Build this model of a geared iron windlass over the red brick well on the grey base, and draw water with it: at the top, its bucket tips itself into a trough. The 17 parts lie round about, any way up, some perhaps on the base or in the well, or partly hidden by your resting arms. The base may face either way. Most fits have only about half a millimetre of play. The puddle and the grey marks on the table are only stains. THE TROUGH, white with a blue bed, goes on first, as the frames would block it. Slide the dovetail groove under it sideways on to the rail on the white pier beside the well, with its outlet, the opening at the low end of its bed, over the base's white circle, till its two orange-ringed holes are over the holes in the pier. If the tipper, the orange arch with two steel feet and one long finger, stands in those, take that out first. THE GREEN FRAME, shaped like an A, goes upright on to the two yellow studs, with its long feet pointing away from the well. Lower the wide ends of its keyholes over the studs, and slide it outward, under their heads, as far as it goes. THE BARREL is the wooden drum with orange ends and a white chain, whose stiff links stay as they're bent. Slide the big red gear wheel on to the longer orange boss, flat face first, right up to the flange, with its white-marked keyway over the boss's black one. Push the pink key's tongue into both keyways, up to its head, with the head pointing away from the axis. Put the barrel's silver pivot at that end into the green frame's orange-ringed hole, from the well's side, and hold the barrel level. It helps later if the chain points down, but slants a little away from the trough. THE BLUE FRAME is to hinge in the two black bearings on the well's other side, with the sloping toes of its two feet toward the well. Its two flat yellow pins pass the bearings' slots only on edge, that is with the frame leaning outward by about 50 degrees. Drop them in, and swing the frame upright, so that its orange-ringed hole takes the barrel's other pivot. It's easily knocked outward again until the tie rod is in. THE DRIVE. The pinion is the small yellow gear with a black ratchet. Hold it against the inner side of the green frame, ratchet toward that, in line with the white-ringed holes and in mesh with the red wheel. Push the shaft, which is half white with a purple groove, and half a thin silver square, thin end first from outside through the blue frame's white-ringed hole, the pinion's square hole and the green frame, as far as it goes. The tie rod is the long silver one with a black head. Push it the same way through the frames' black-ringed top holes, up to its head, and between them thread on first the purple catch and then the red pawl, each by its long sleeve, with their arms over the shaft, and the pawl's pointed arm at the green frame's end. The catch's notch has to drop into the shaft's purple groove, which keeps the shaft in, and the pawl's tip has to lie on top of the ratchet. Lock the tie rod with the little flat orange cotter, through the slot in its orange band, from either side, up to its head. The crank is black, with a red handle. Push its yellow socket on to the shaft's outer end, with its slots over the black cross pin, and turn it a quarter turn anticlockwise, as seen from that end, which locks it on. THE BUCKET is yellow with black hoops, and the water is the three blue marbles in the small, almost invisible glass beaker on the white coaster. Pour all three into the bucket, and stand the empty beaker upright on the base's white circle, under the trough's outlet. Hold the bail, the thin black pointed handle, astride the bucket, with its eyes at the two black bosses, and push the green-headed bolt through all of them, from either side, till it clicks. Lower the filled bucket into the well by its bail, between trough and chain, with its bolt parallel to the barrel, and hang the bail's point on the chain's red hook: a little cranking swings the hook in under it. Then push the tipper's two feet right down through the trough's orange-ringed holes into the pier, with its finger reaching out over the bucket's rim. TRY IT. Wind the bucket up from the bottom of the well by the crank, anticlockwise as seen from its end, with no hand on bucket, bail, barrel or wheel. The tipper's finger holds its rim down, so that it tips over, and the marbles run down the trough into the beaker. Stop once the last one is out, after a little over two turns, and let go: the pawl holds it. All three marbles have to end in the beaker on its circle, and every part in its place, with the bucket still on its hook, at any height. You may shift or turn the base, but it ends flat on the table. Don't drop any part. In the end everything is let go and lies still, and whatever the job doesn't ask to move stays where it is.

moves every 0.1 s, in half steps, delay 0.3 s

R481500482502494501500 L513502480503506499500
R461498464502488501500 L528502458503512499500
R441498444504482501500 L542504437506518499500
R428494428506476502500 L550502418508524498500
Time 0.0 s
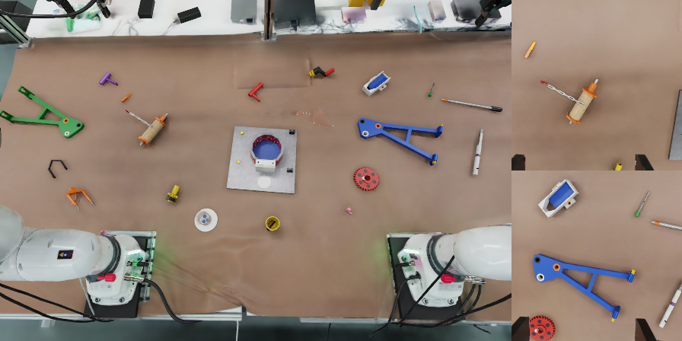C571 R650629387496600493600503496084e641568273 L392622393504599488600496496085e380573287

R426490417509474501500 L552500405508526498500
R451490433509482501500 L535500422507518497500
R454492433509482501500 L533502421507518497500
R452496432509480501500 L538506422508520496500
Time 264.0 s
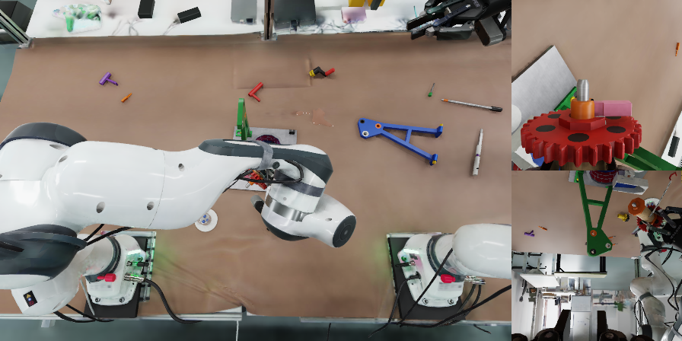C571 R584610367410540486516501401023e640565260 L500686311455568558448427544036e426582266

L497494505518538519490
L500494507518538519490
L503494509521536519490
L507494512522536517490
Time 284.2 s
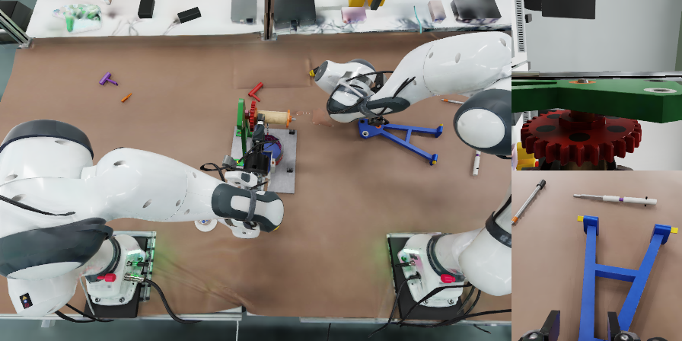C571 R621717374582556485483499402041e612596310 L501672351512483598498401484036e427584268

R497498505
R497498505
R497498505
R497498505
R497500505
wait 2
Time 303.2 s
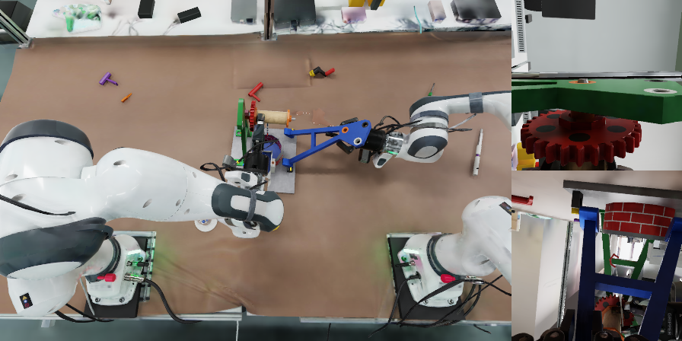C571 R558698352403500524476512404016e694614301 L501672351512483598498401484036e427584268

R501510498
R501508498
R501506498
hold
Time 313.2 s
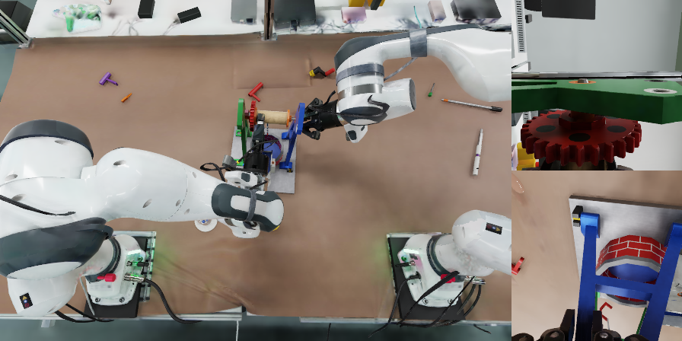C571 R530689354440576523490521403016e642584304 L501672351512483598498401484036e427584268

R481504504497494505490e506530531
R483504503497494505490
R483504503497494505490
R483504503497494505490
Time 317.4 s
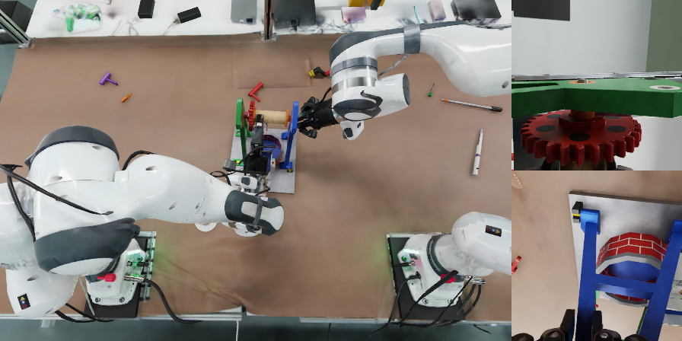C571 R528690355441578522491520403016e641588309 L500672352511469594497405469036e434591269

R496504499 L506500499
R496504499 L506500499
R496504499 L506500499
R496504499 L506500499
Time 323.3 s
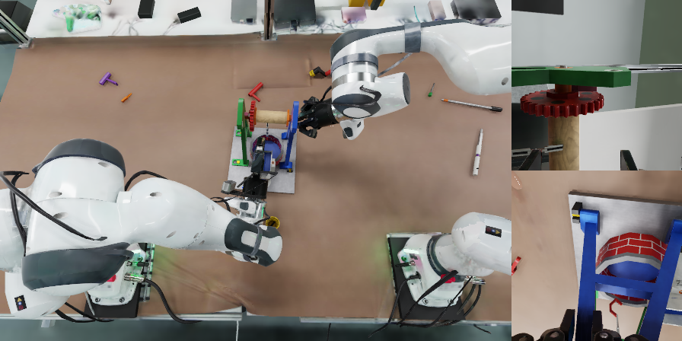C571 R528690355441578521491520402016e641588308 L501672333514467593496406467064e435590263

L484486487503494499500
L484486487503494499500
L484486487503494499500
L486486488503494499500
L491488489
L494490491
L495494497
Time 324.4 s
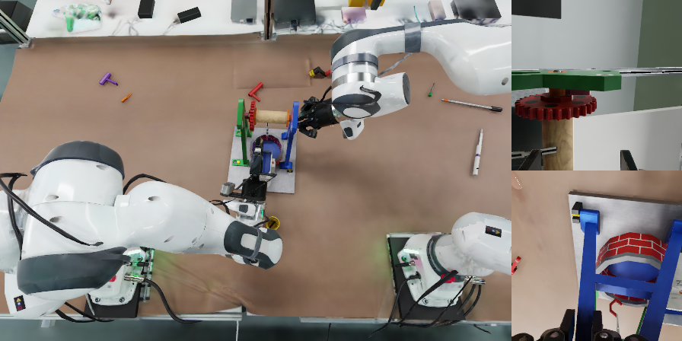C571 R528690355441578521491520402016e640588308 L500671332512466593496406466064e435589262

L496496499
L496496499
L496496499
L496496499
L497496498
L498496499
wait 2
R500500500500500500514
R500500500500500500514
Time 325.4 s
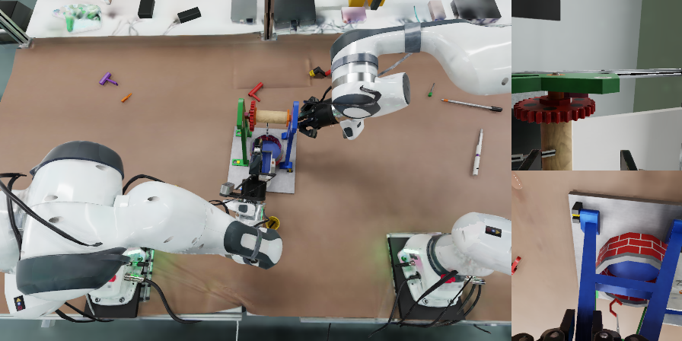C571 R528690355441578521491520402016e640588308 L499670332511466593496406466064e435589262

R500500500500500500514
R501500498500500500507
R499500494
R498498492
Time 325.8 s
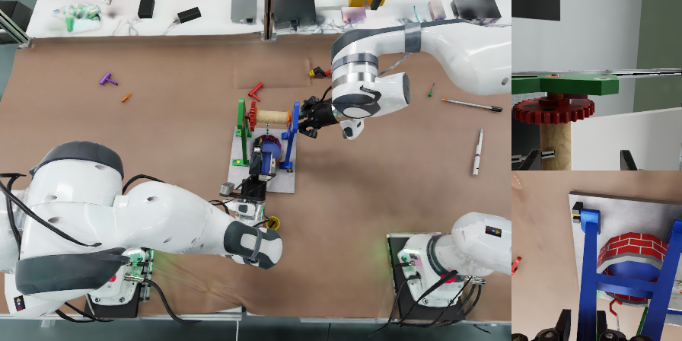C571 R528690355441578521491520402026e640588308 L499670332511466593497406466064e435589262

R498498492
R500498493
R500498493
R500498493
R500498493
R500498493
R500498493
R500498493
R500500493
R502500494
R503502495
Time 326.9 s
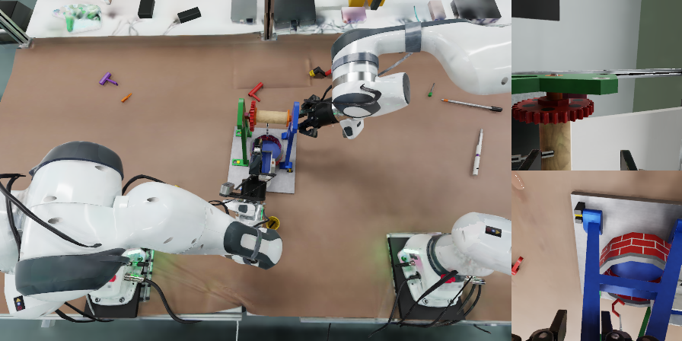C571 R528690356440577522491520402030e641588308 L499670332511466593497406466064e435589262

R505504496
R505504496
R505504496
R505504496
R505504496
R505504496
R505504496
R504502498
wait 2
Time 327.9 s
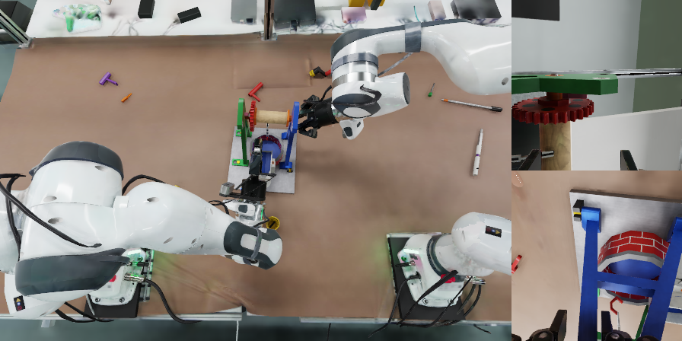C571 R527689355440577521491520402030e640588308 L499670332511466593497406466064e435589262

hold
R506494499
R509488497
R515482496
R518480495
R521480494
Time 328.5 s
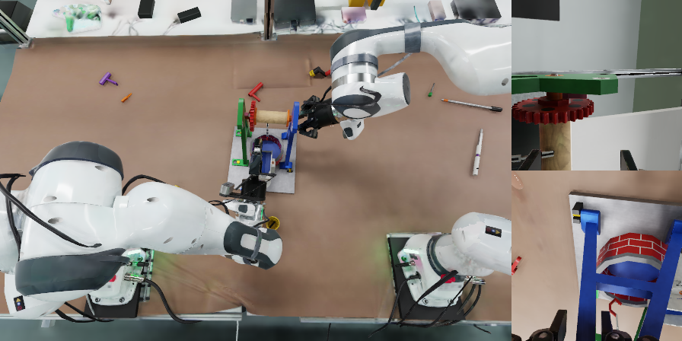C571 R528689355441578521491520402030e641588308 L499670332511466593497406466064e435589262

R521480494
R522480493
R521478490e522490486
R528468487e531488482
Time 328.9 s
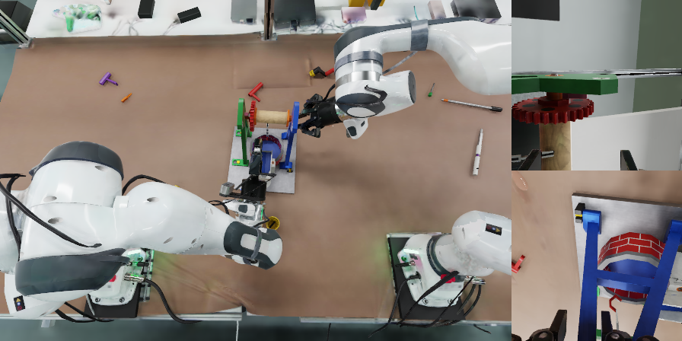C571 R529687354441578522491521403030e643587307 L499670332511466593497406466064e435589262

R536458486
R543446490
R545442487
R531460487
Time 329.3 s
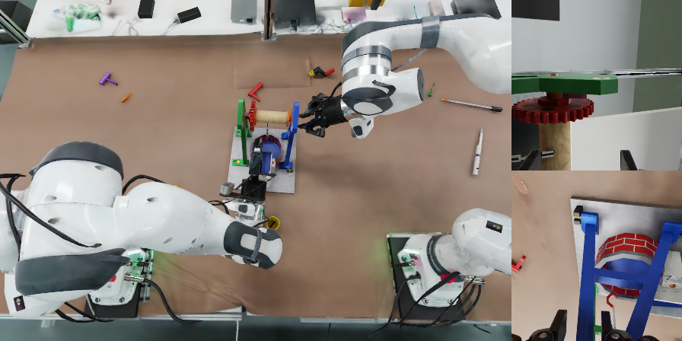C571 R533683353441578521491520402030e646586306 L499670332511466593497406466064e435589262

R518478488
R507494490
R502500489
R499500490
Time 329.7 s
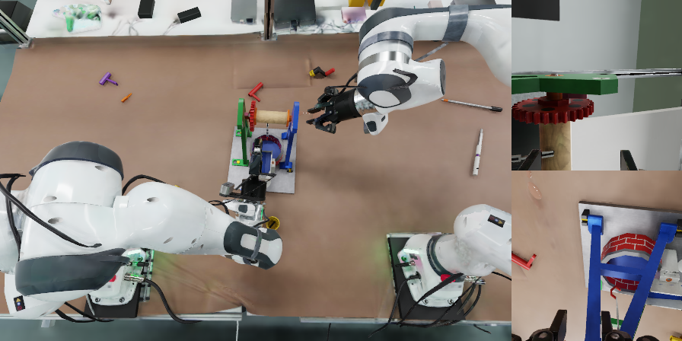C571 R538675352442578523490521403030e652584303 L499670332511466593497406466064e435589262

R501498491
R500498493
R500496493
R500496493
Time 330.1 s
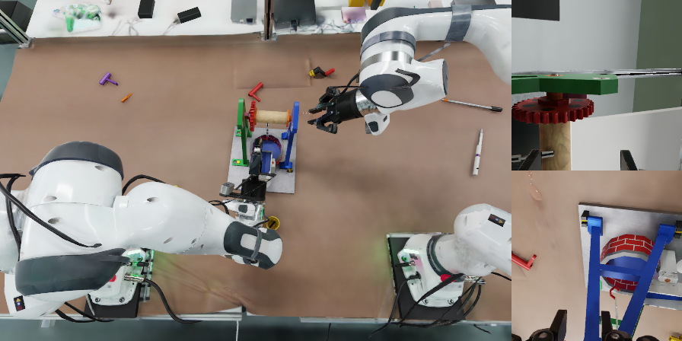C571 R539675352442578523490521403030e653584302 L499670332511466593497406466064e435589262

R500496493
R500496493
R500496493
R501496498
R501496503
R498496503
R495496504
R493496503
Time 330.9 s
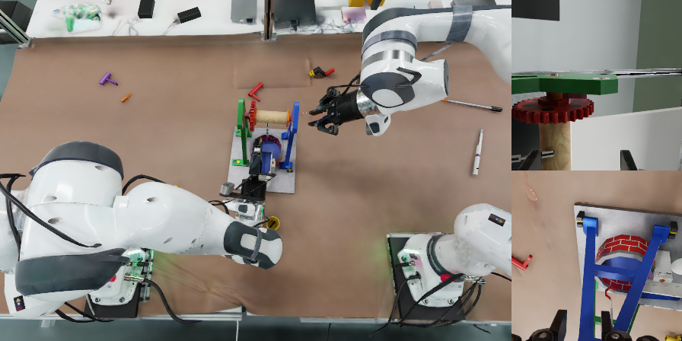C571 R539676351442578522491520402030e653584302 L499670332511466593497406466064e435589262

R493496503e497498498
R493496503 L503478495500500493500
R494494506 L507456490502498487500
R495494511 L504414486501496474500
R494494513 L501382481501494462500
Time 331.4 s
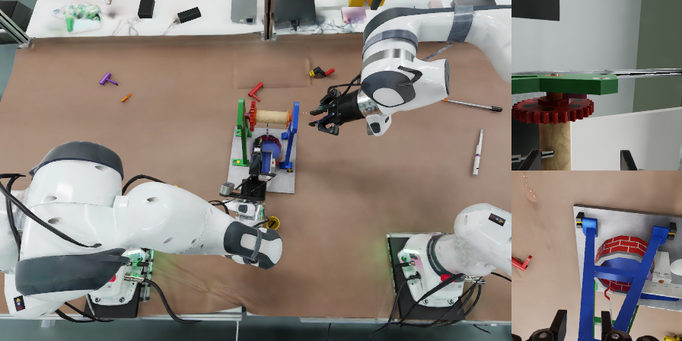C571 R540676350442578521492520402030e654584302 L499670332511466593497406466064e435589262

R494494513 L486360481501490452500
R492494512 L471352486498488448500
R492494512 L453360495498486446500
R492494512 L440372503498486446500
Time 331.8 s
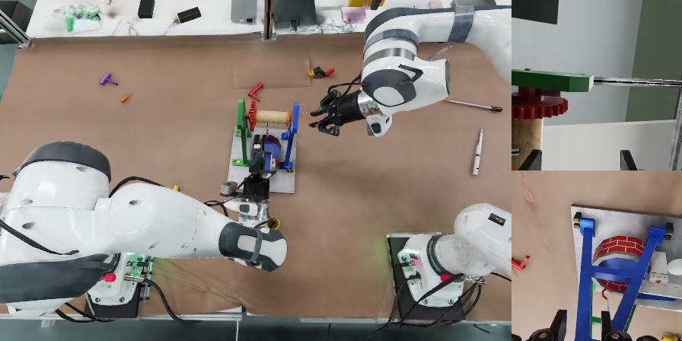C571 R540676350442579520492519402030e654584302 L500659330506464593486407465064e430585260

R492494512 L425390512498484446500
R492494512 L415404520498482446500
R493496510 L404420525498480448500
R496498509 L396430526500480450500
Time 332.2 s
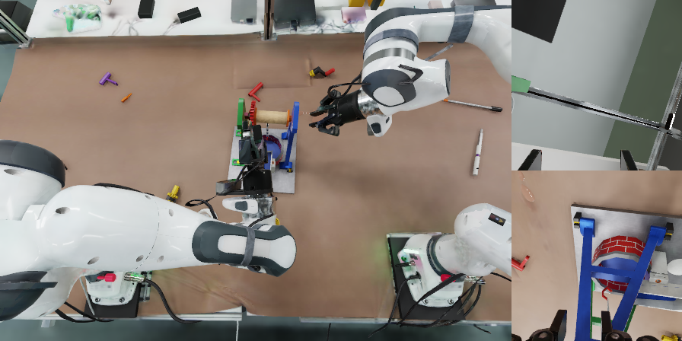C571 R540676350441578520492519402030e654584302 L494638329490466594464413465064e419576256

R498502506 L395446524501480452500
R499502504 L397456520501480455500
R501502503 L415468515502482465500
R499502502 L416474514503482466500
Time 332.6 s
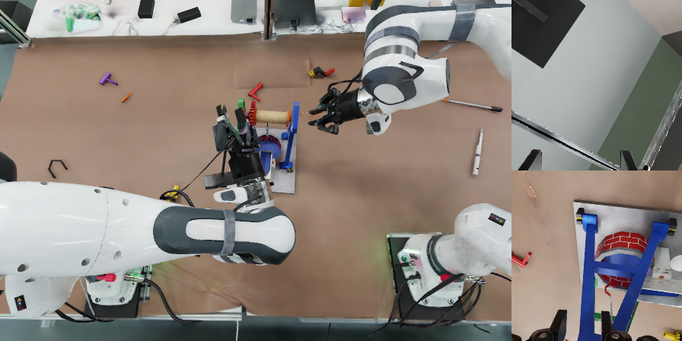C571 R539675350440578521491520402030e654584302 L482626332474472592448423462064e410571254

L412478513503480466500
L420482511504482469500
L413484511504480469500
R501502503 L407484510505478467500
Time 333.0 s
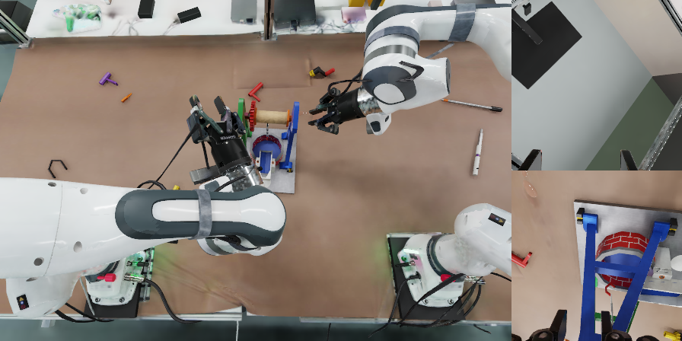C571 R539675351440578521491520402030e654584302 L467620335459480589437436456064e401567252

R501502503 L415488508506480470500
L410490505507478471500
L407492503508476470500
L418494500508478474500
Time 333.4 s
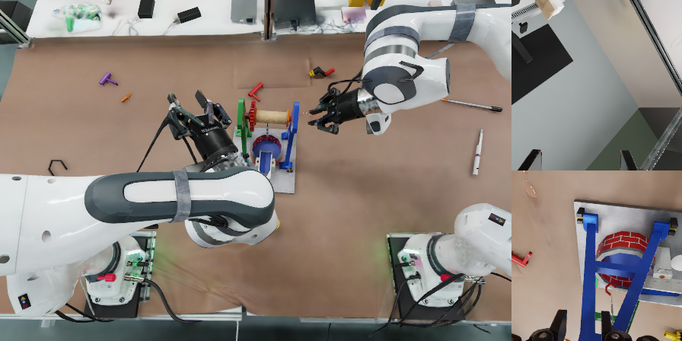C571 R539675351440577521491520402030e654584302 L455619336447488584432447449064e395566251

L413496497509474472500
L408498494508472470500
L418498493508474474500
L416500489511474473500
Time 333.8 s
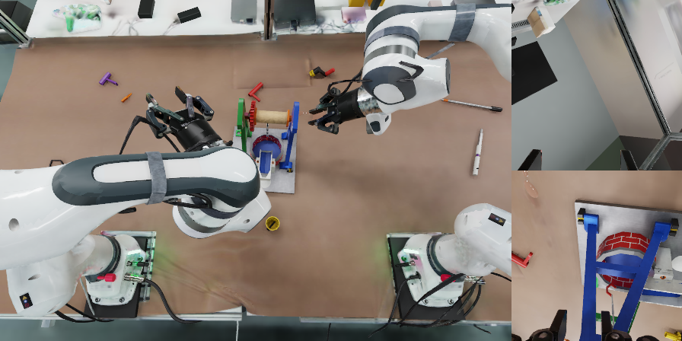C571 R539675351440578521491520402030e654584302 L443619337437495578431459441064e390565250

L409504485511470473500
L423504485510474478500
L420506483511472476500
L415508477512468475500
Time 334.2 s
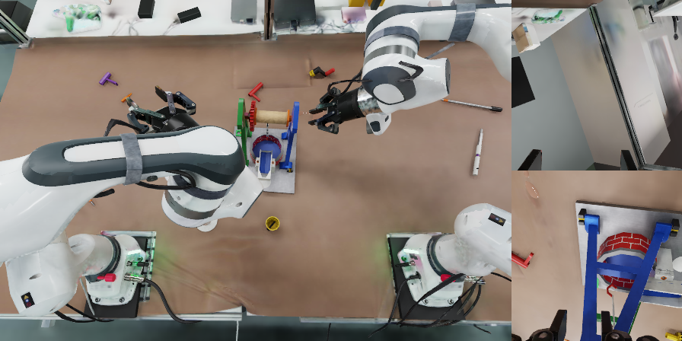C571 R539675351441578522491520402030e653584301 L431620335428503569434470431064e385564248

L430506479512472479500
L426508474512470479500
L422512469514466476500
L437508472512472482500
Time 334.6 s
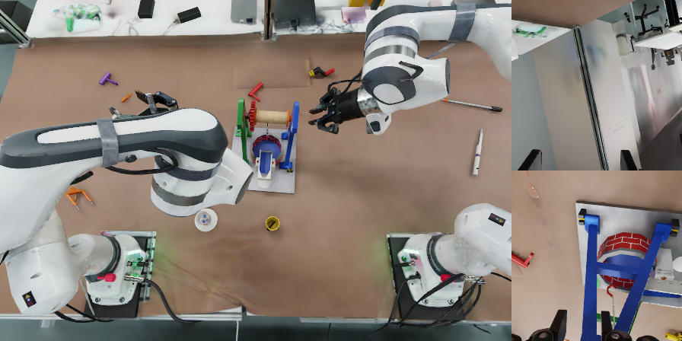C571 R539675351441578522491520402030e653584301 L421622333421510560439480423064e382564247

L438508470512470482500
L442508471511472483500
L443510469511472483500
L457504478509478489500
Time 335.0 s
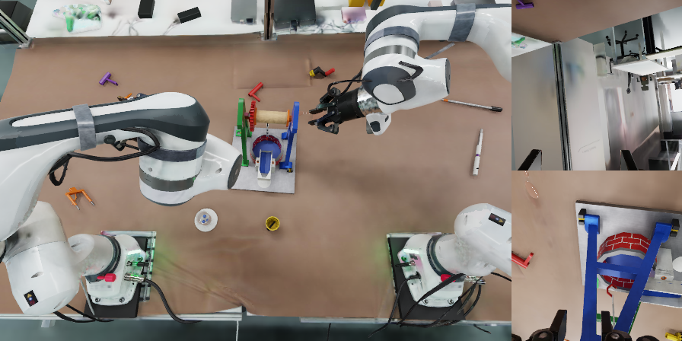C571 R539675351441578521491520402030e653584301 L410625329414518547451491413064e378564246

L464502478508480491500
L468502479507480493500
L471502478507482493500
L473500482508482496500
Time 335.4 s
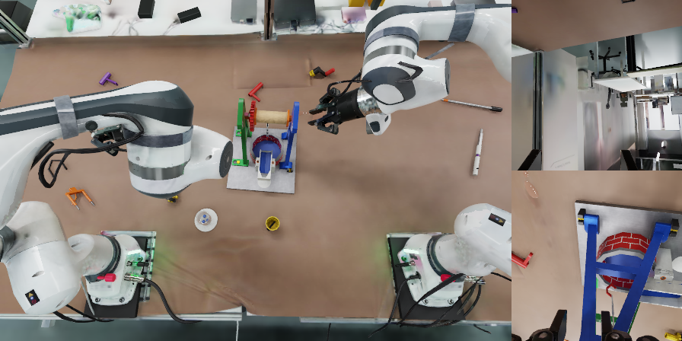C571 R539675351441578521491520402030e653584301 L403628325411524538460498408064e375564244

L475498483508484496500
L475498483508484496500
L475498483508486496500
L477496484507486497500
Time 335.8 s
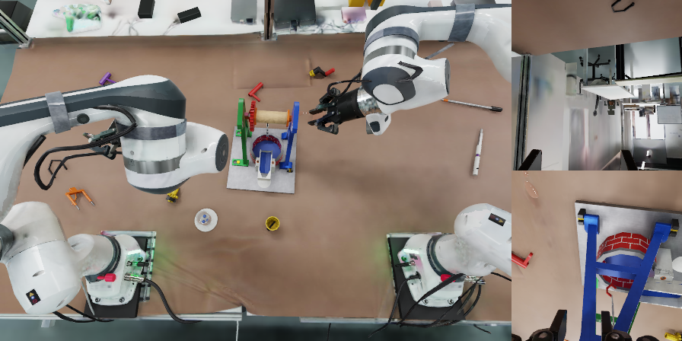C571 R539675351441578521491520402030e653584301 L400630323409527532467501406064e374564244

L479494488506488499500
L484492492504490501500
L487490494504492501500
L491490496504494501500
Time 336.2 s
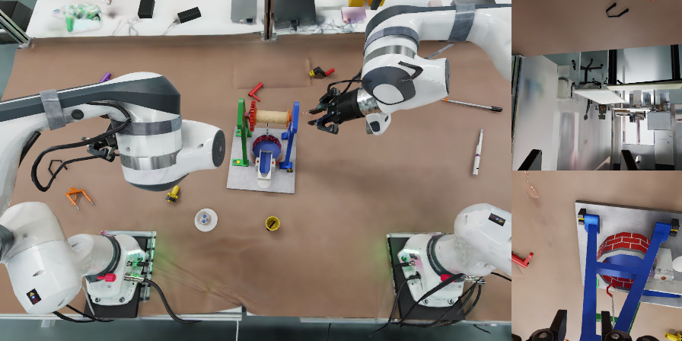C571 R539675351441578521491520402030e653584301 L398631321409529529471504404064e374564244

L492490494503494502500
L492490494502494501500
L492490494502494501500
L491490496503494502500
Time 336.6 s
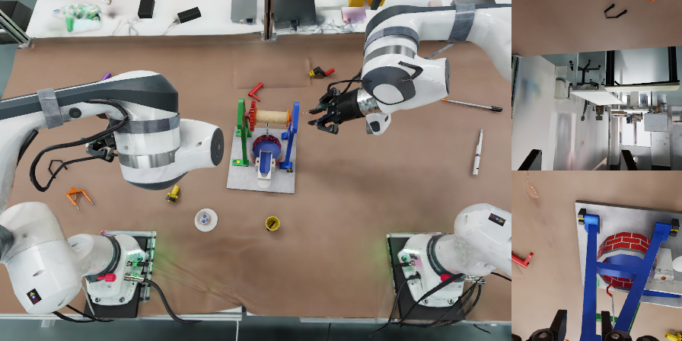C571 R539675351441578521491520402030e653584301 L398631320409530528472504404064e373564243

L491490496503494502500
L491490496503494502500
L491490496503494502500
L491490496503494502500
L491490496503494502500
L494490498
L497492498
L501494498
L504494498
L506494499
